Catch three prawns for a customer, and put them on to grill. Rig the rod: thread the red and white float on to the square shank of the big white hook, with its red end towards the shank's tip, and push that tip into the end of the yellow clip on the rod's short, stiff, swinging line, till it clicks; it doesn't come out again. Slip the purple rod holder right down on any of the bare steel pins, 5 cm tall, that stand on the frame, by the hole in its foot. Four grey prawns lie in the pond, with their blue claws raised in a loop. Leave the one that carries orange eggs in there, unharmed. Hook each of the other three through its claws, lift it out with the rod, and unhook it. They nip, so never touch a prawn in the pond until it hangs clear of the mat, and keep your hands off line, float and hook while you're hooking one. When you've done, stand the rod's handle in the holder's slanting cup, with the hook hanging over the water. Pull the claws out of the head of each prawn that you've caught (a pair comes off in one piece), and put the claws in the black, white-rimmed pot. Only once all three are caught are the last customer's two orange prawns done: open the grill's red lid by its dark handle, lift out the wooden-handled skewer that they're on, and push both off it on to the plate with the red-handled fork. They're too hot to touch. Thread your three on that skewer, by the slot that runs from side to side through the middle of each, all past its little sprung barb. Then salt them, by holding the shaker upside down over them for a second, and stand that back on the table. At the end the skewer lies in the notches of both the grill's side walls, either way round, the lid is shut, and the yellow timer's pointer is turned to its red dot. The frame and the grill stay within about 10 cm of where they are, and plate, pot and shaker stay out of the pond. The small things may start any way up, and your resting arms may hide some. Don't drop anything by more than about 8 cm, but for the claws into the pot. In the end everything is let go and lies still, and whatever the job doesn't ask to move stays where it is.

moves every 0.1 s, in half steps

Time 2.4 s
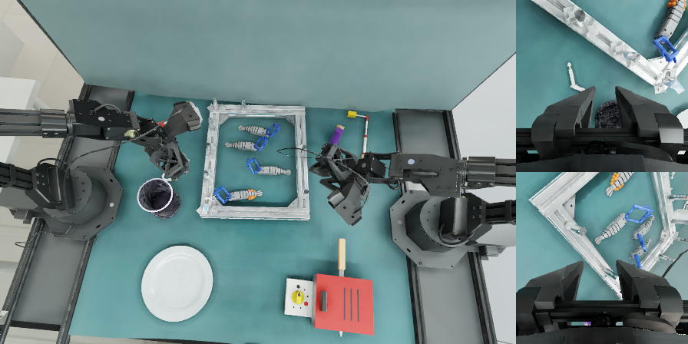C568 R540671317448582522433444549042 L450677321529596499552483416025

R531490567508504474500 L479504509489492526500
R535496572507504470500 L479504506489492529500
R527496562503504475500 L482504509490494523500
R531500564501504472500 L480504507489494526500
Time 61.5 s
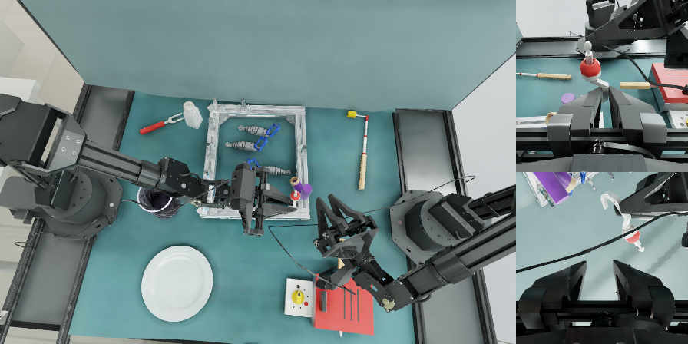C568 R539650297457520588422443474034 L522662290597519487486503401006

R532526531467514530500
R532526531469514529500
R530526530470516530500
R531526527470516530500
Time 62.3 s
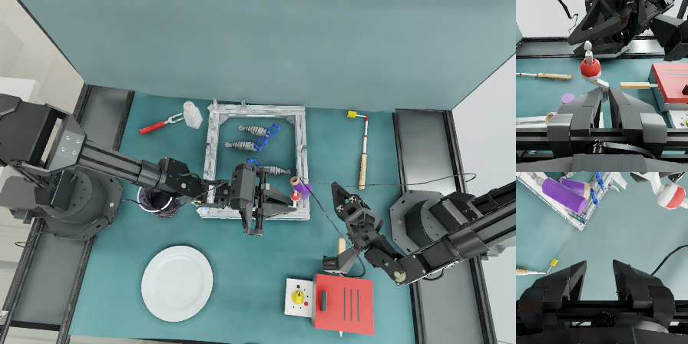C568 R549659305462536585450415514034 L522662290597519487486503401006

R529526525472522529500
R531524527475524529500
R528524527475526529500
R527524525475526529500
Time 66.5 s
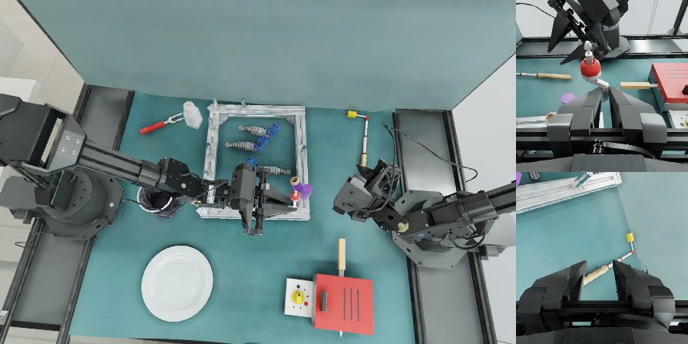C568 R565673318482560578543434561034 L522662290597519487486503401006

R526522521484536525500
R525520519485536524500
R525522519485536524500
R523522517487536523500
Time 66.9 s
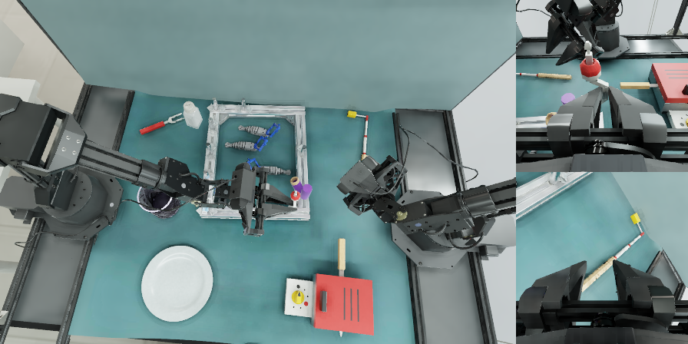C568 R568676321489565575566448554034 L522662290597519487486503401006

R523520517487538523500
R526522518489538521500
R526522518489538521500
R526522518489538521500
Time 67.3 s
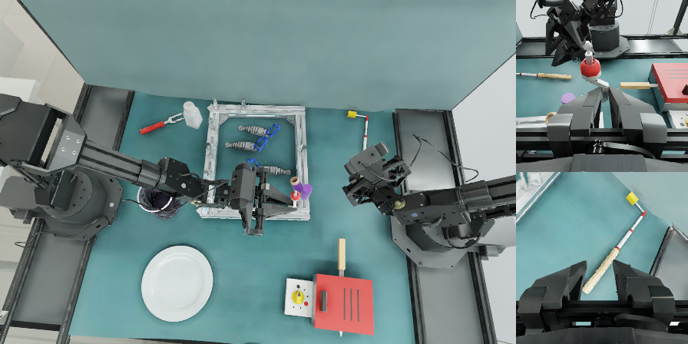C568 R571679324495569573584463540034 L522662290597519487486503401006

R525522516490540520500
R525520516490540520500
R525522516492540519500
R523522517492540519500
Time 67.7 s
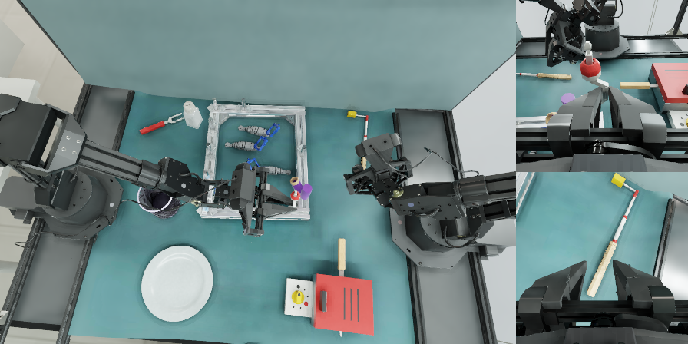C568 R574681327502572569596479519034 L522662290597519487486503401006

R525522516492540519500
R523522517492540519500
R524522515493540518500
R522522516493540518500
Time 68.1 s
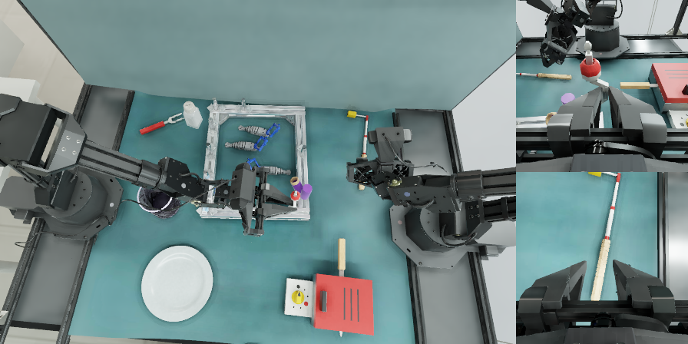C568 R578684330509576565600492495034 L522662290597519487486503401006

R514516509496526511500
R510516510496516505500
R507516510498510504500
R509518511497510502500
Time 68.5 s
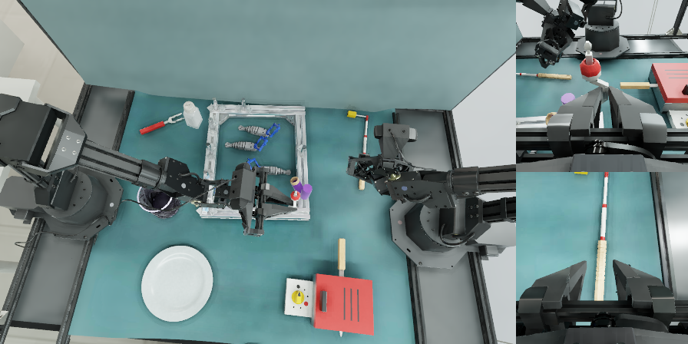C568 R579686332511577562599498485034 L522662290597519487486503401006

R509518511498508501500
R510520510498508501500
R510520510498508501500
R509516508497506500500
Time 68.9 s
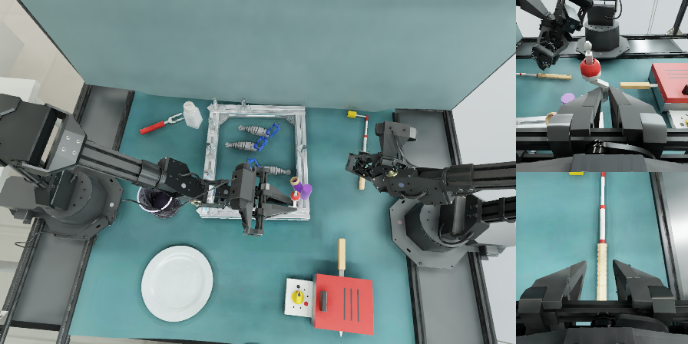C568 R579688334512578562598501480034 L522662290597519487486503401006

R508512504
R508508501
R507506500
R507506500
R507508500
R504506499
R506508498
R507508500
R507506500
R506506501
R506506498
R507506500
R507506500
R510522510
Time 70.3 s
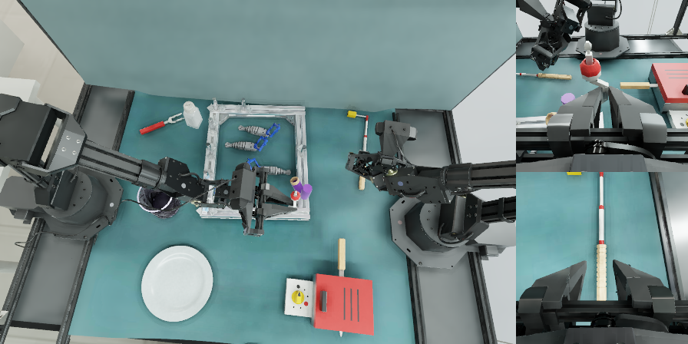C568 R580689334512578561598501479034 L522662290597519487486503401006

R515536519
R516542521498502497500
R515538516496502495500
R513526510496500495500
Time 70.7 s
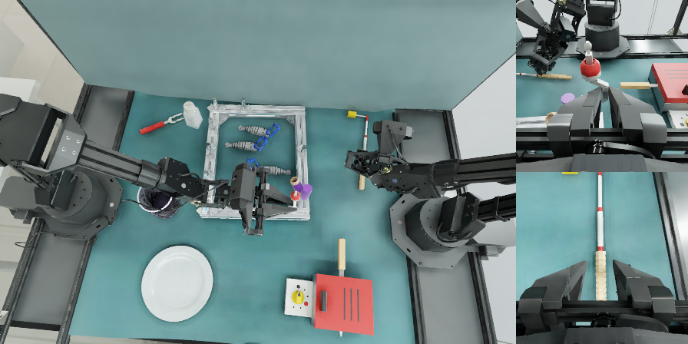C568 R581694338513578561598501478034 L522662290597519487486503401006

R512522509
R509522508
R512522509
R510522507
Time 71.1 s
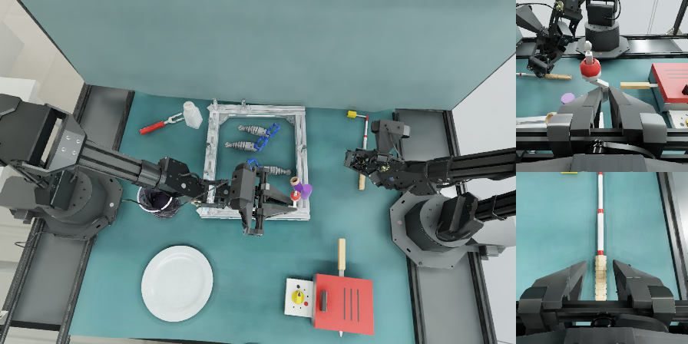C568 R581696340513578561598501479034 L522662290597519487486503401006

R510520507
R510520507
R511516504
R508512501
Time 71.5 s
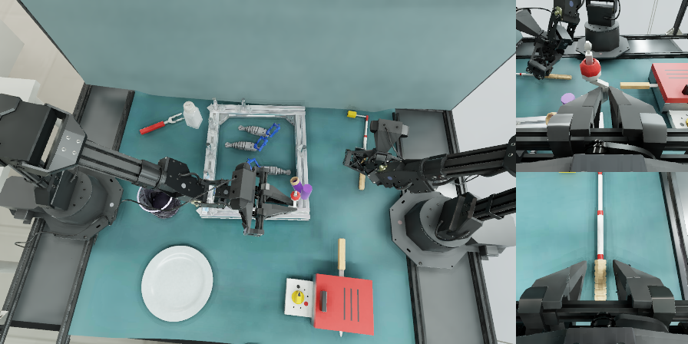C568 R582698341513578561598500479034 L522662290597519487486503401006

R507508500
R509508498498502497466
R510508497498502497466
R508506497498502497480
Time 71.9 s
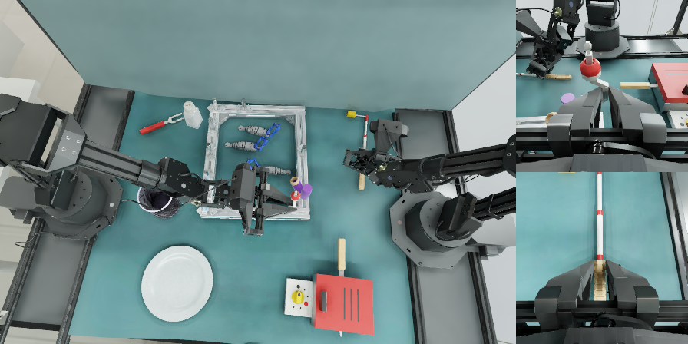C568 R582699341513579561598500479014 L522662290597519487486503401006

R506506498499502498486
R506506498499502498487
R506504498499502498487
R508506497
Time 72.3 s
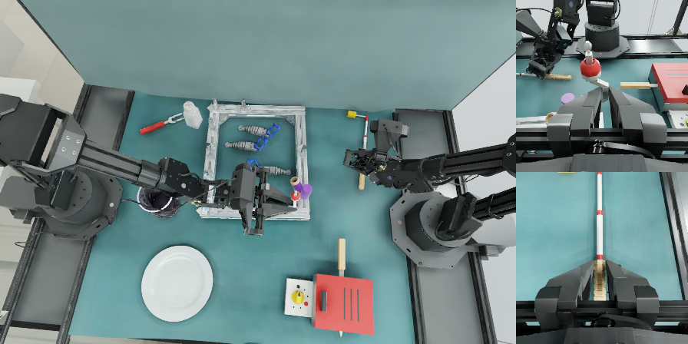C568 R582699341513578561598501479014 L522662290597519487486503401006

R506506498
R506506498
R506506498
R508506497
R506506498
R509506498
R506506498
R508506497
R508506497
R506506498
R508506497
R508506497
R509506498
R506506498
R508476497 L474508502499500506495
R508446497 L449518506500500510495
R503438500 L444520505500500510495
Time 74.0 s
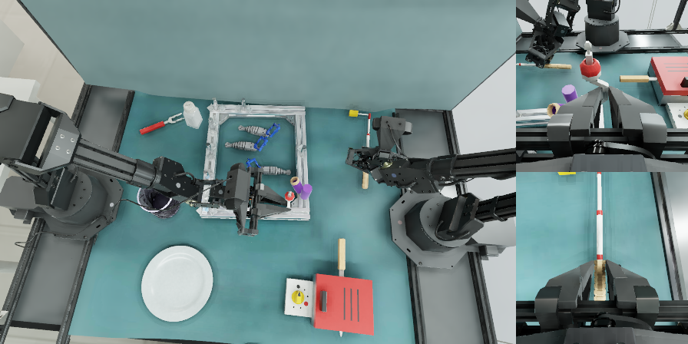C568 R583694341514579560598498479014 L518664290597522487486503401006

R497432500501502502490 L438522507499498511495
R496424501 L432524507500498513495
R494432499 L439520506499500511495
R479440486503488500490 L434524505500500513495
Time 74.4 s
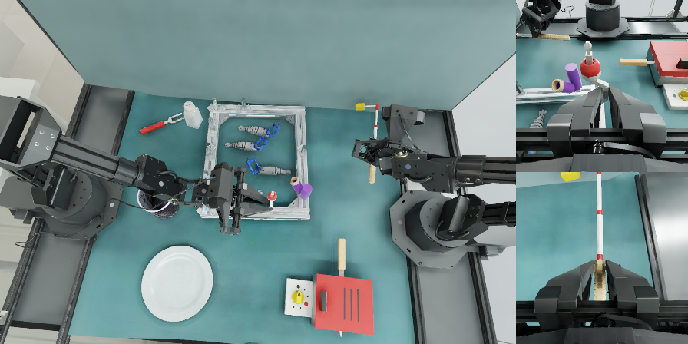C568 R584682340515578561598498479014 L507667291595528487486501401006

R463440475509474498490 L425530507499500516495
R463456478509476498490 L439526506500498513495
R459462473509472498490 L465518504499498508495
R453464468513464497490 L483512501
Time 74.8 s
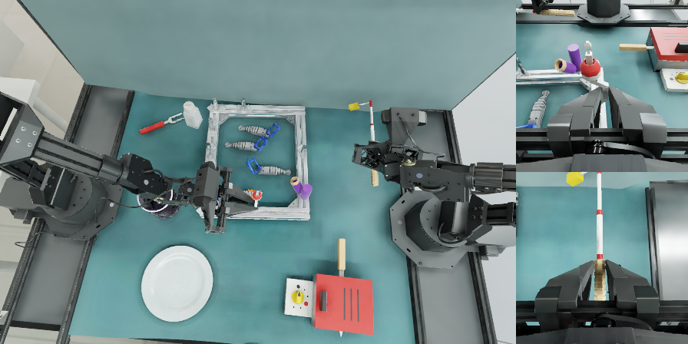C568 R578674336506574566600498494014 L499669292594532488487500401006

R444460460515456496490 L490508500
R444460457516454495490 L492508499
R448462459515456493490 L492510499
R448464459515456493490 L493510500
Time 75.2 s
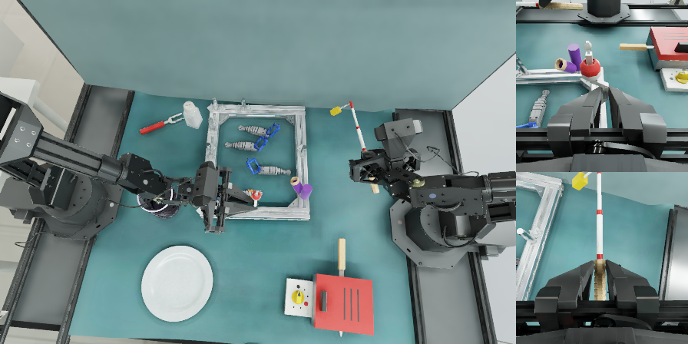C568 R569667328489568572598495520014 L499669292594532488487500401006

R448462459516458495490 L492510499
R446460459518456497490 L493508500
R444458457519456495490 L492510499
R442456457518456497490 L493510498
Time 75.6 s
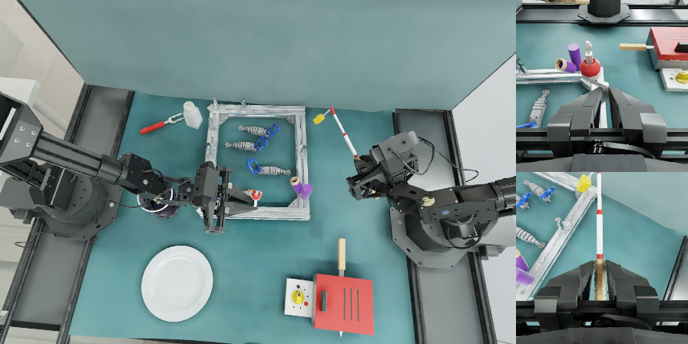C568 R562661321472562574589489543014 L499669292594532488487500401006

R440454455518456497490 L493508500
R440454455518456497490 L493510500
R442456454518456497490 L493510500
R441454452516456498490 L493510500
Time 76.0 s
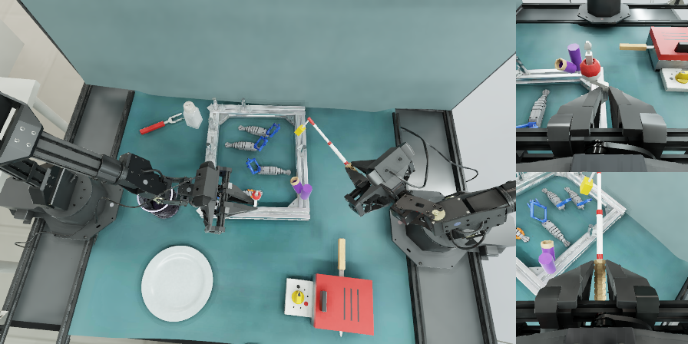C568 R553655314455556570575481563014 L499669292594532488487500401006

R441456452516456498490 L492508499
R441454452516456498490 L493510500
R441454452516456498490 L492510499
R441452449514456499490 L493508500
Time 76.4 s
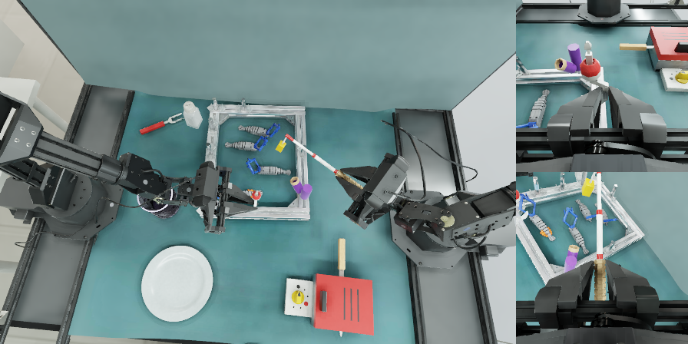C568 R545649306440551561556472578014 L499669292594532488487500401006

R440454448514456499490 L493508500
R442454451514458499490 L493510498
R458466464510470500490 L493508500
R463472468508474501490 L493510500
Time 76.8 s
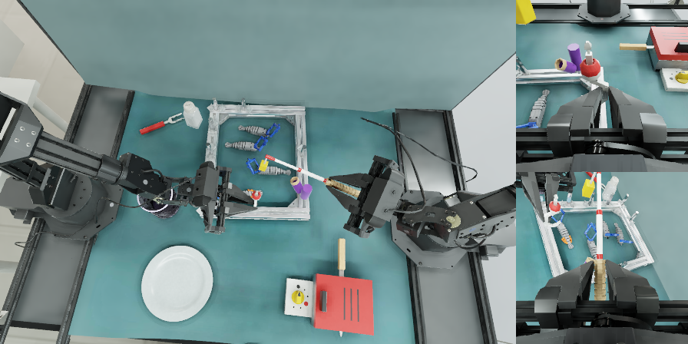C568 R538643300429549551537465586014 L499669292594532488487500401006

R464474467508476501490 L492510499
R464474470508476501490 L493508500
R469478473507478500490 L493508500
R475494481504486499490 L493510498
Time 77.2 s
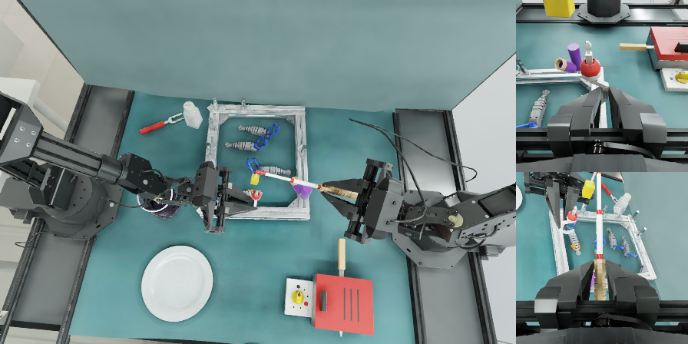C568 R534641296423547543525461588014 L499669292594532488487500401006

R484504489500494500490 L493508498
R488510494 L493510500
R489514496 L493508500
R492522496 L493508500
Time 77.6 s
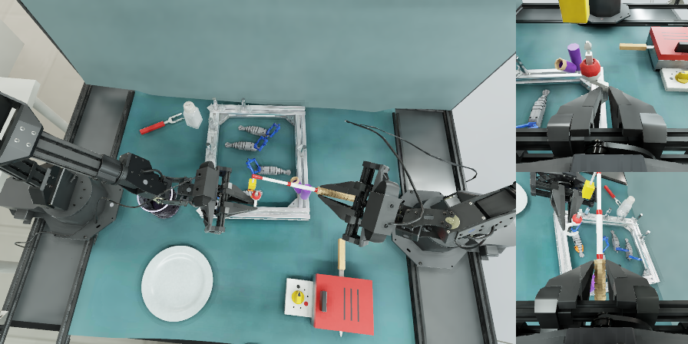C568 R533642295422547542525461589014 L499669292594532488487500401006

R493522498502498499490 L493508498
R494516499 L493510498
R496512498 L493510500
R496508501 L493510500
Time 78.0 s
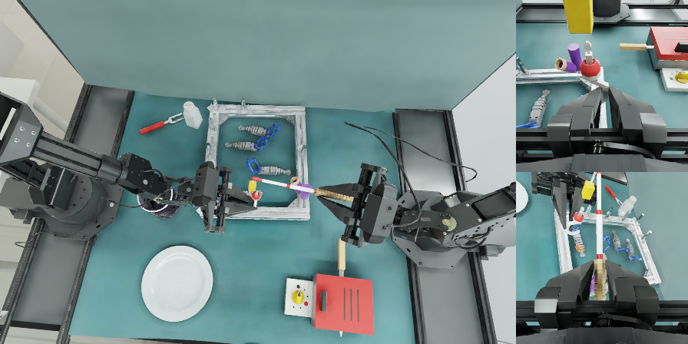C568 R533643295421546541524461589014 L499669292594532488487500401006

R494506499 L493508500
R494506499 L492510499
R494504499 L493510498
R496506501 L493508498
R496506501 L493508500
R494504499 L493508500
R496504501 L493508500
R496506498 L493510500
R496504501 L492510499
R496504501 L493510500
R496506498 L493508500
R496506498 L491500502502500499495
R496504498 L487492503501500494495
R496504498 L490492503
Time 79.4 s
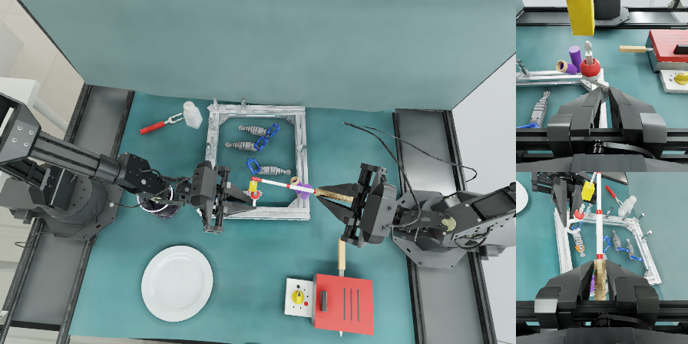C568 R533643295421546541524461589014 L499668292595530488487500401006

R493506498 L490502500
R496506498 L493506500
R494504499 L493506500
R496504498 L493508498
R496504498 L493508500
R494504499 L493510500
R494504499 L493508500
R496504498 L494508499
R496506498 L493508500
R496506501 L494508502
R496504498 L493508500
R496506498 L493508500
R496504498 L493508498
R496504498 L494508499
R494504499 L493508500
R494504499 L496502501502500499495
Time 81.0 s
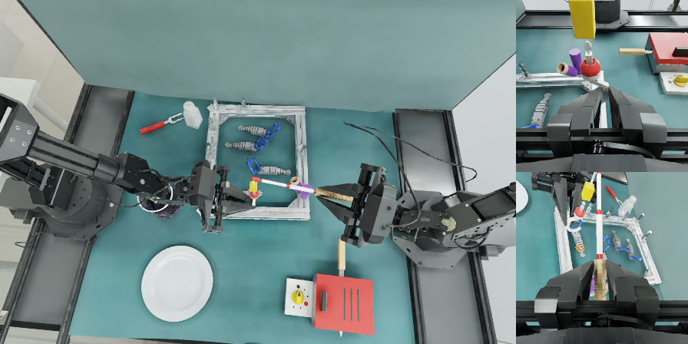C568 R533643295421546541524461589014 L498667292595529488487500401006

R497506500 L496498501502500496495
R496504498 L497492500501500494495
R496506498 L497494500501500494495
R494504499 L496490501
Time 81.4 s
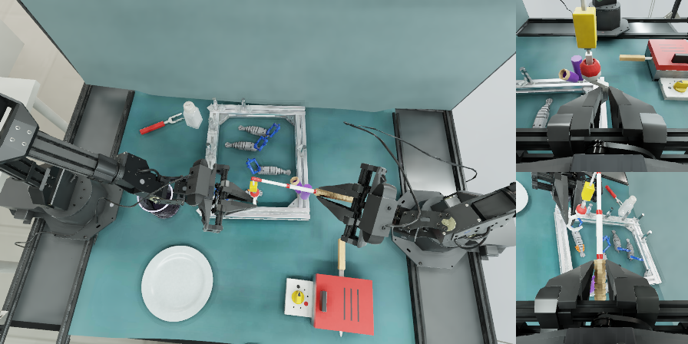C568 R533643295421546541524461589014 L499665293596525488488501401006

R494504499 L493490500502502503495
R496506501 L488492501505504506495
R496504501 L490490503504504509495
R494504499 L491492504503504508495
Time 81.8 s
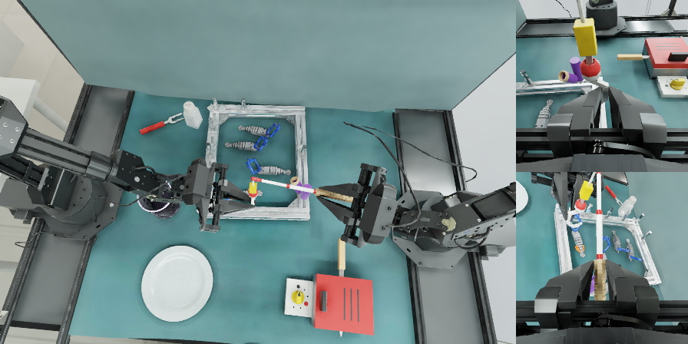C568 R533643295421546541524461589014 L498663292595528486485502401006

R496506498 L493486508503502508495
R496506501 L498490507
R496506498 L502490506
R496504498 L505492506
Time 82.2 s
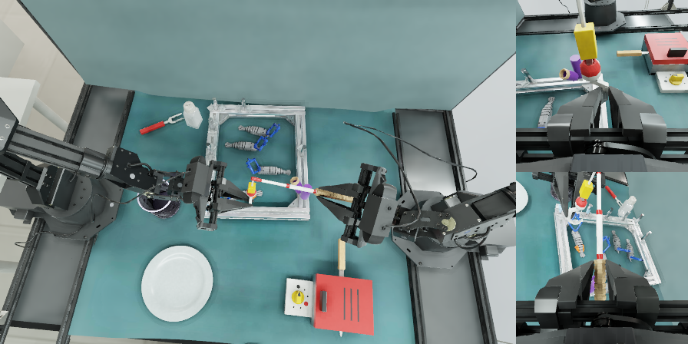C568 R532643295421546541524461589014 L496662292594531486484503401006

R497506500 L504494505
R496506498 L505494504
R496506498 L505494504
R496506498 L505494506
R494504499 L505494504
R494504499 L504496505
R496504498 L505494504
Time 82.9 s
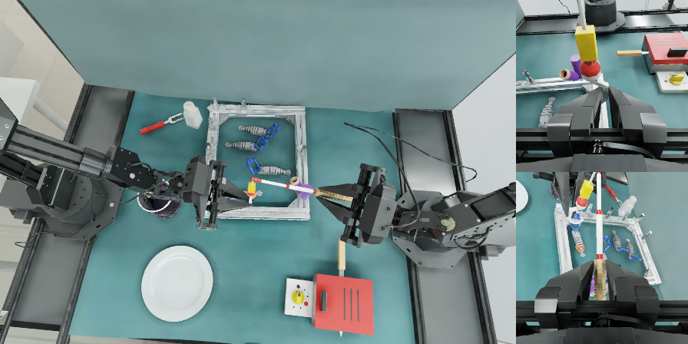C568 R532643295421546541524460589014 L496662292594531486484503401006

R497504500 L505496504
R497504500 L504494502
R497502500 L505492504
R497504500 L504496505
R497502500 L504496505
R497504500 L505494504
L504496505
R496502498 L504496505
L504496505
L504496502
R497504500 L504496505
R497504500 L504502505
L504508505
L504512502
L504518505
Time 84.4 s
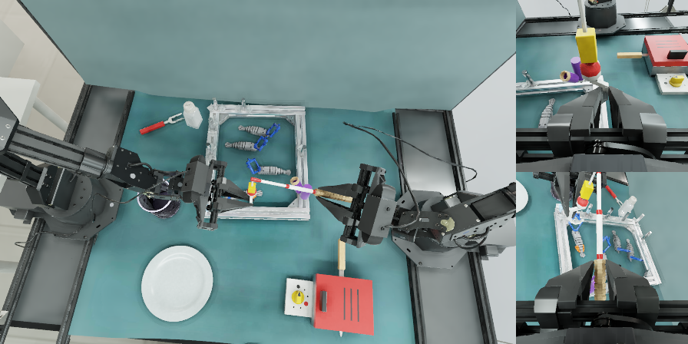C568 R532644295421546541523460589015 L497662292595529486484503401006

R499504498 L501520504
L500518503
L499516506
L499514506
L499512506
L500512503
L500514503
L498514504
L498512504
L498514504
L498514504
L500514503
L501514504
L498510504
L498506504
L500506503500500503515
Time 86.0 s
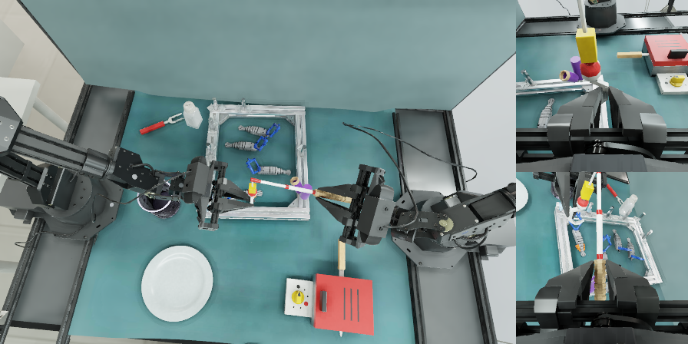C568 R532644294422547541523461589015 L497662292595529486484503401007

L500506503498500501515
R498496501 L499504506500500500511
L499504506
L499508506
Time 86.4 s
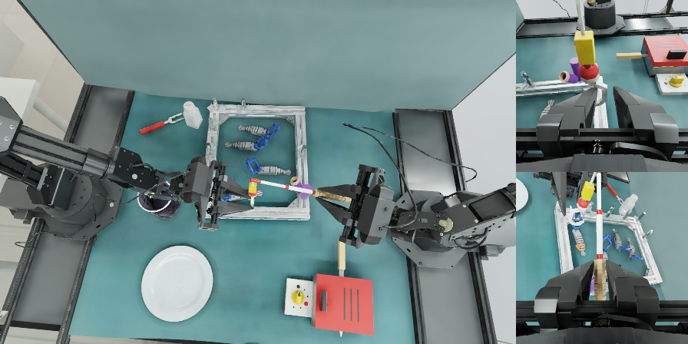C568 R532644294422547541523461589015 L497662292595528485483504401019

L499508506
L499508506
L482504506
R498496501 L467500510
L462498509
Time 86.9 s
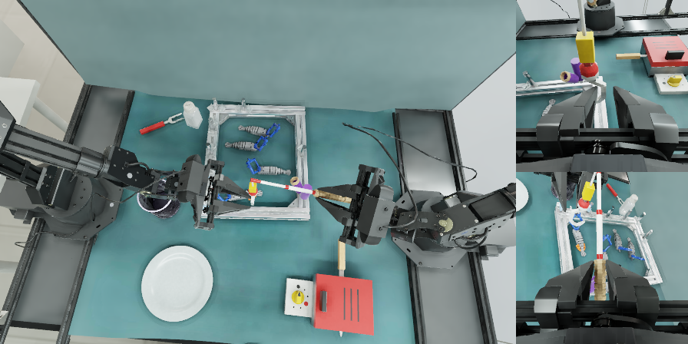C568 R532644294422547541523461589015 L495660293595528485483504401019

R500496503 L472504509
L475506507
L475508507
L476508508
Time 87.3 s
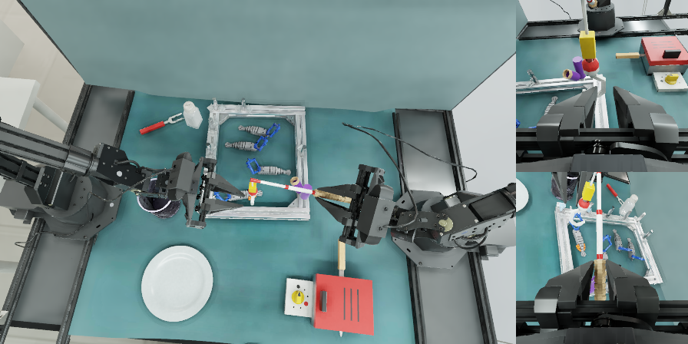C568 R532644294422547541523461589015 L491659293595527485483504401019

L476510508499498506500
L478508507
L478510507
L479512509
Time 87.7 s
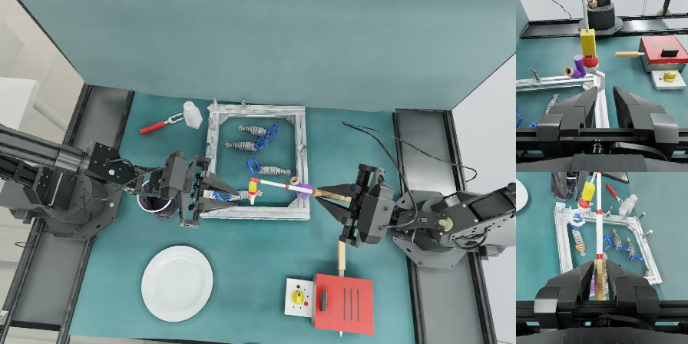C568 R532644295422547541524461589015 L488658293595528485483504401019

L485512507
L491514504
L494516505
L494516505
L494516505
L494518505
L494518505
L495516504
L495516504
L495514504
L495516504
L495516504
L496516505
R493502498491506502490 L470514487500504510500
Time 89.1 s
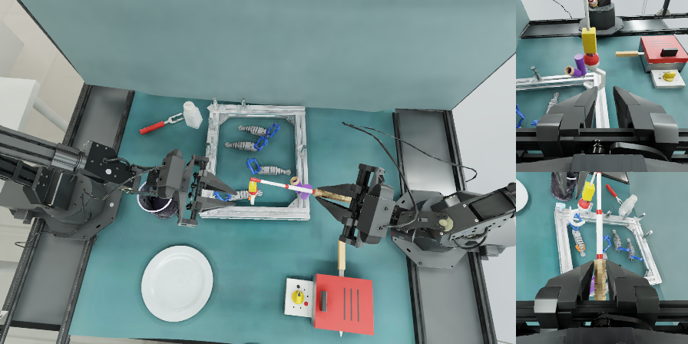C568 R532644295422547541524461589015 L487657294595528485483503401019

R484498499482512503490 L444514470502510516500
R480500500477516503490 L427510457502514519500
R486500501481512502490 L445514464501510514500
R484502499481512502490 L443516465503512513500
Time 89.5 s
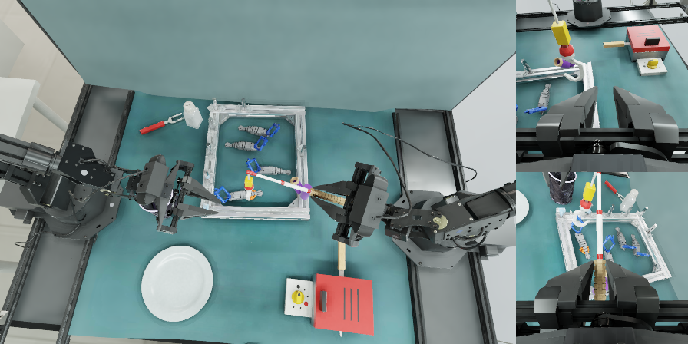C568 R529643294424549542531471591015 L477656288592533479477503403019

R480502497480516503490 L435516461502514516500
R478504497477518503490 L428512455503516518500
R486504498481512502490 L444516467504512515500
R487502500481512502490 L444518467504514515500
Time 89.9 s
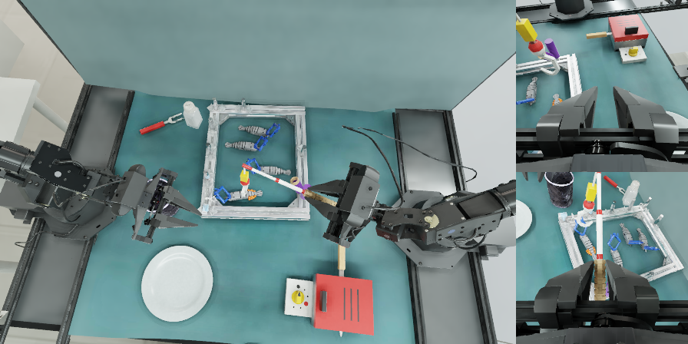C568 R526643294426553542539482590015 L467655281588538472469503405019

R482502499478514504490 L438516465504518515500
R478502497475518504490 L428516455505522516500
R483502498481512502490 L446518466505516514500
R484502499481512502490 L447518467505518514500
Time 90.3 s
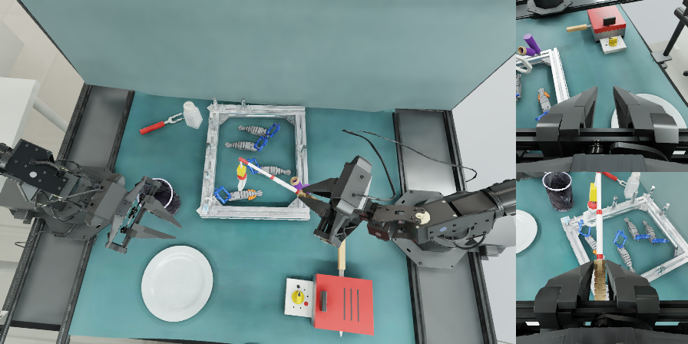C568 R523643294429556541547494588015 L456653275583543464459502409019

R483502498480516503490 L438520465505520514500
R480500497475518504490 L428518455507526515500
R486500498482512503490 L446518466505520514500
R483502501481512502490 L447520467507522515500
